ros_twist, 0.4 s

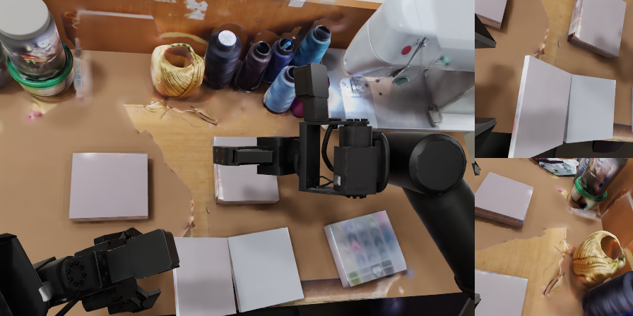R 369 48 139, 31 61 -73, 26 -79 -55, 107. L 200 186 86, 13 -52 -85, -97 -22 -1, 74. Camera 147 187 735, 33 -23 -92, -8 -97 21

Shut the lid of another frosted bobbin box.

right_twist: {linear: {x: 0.000, y: 0.000, z: -0.001}, angular: {x: 0.00, y: 0.00, z: 0.00}}
right_gripper: {position: 0.107}
left_twist: {linear: {x: -0.048, y: -0.012, z: 0.004}, angular: {x: 0.01, y: 0.01, z: -0.28}}
left_gripper: {position: 0.073}
